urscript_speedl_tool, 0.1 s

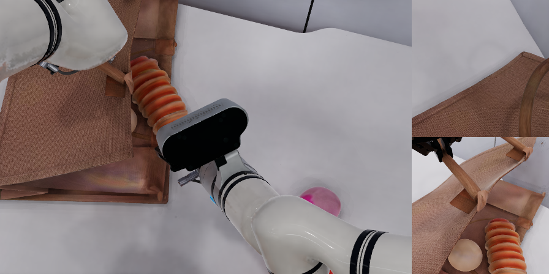R -27 859 332, -34 69 64, 87 -3 49, 53. L -184 794 431, -22 90 38, 56 -20 80, 6. Camera 989, 0 94 35, 100 0 0

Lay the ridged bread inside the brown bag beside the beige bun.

speedl(in_tool([-0.068, -0.004, -0.124, 0.00, 0.00, 0.00]), a=5) # right
rq_move(0) # right
speedl(in_tool([-0.070, 0.000, 0.054, -0.10, -0.08, -0.07]), a=5) # left
rq_move(255) # left
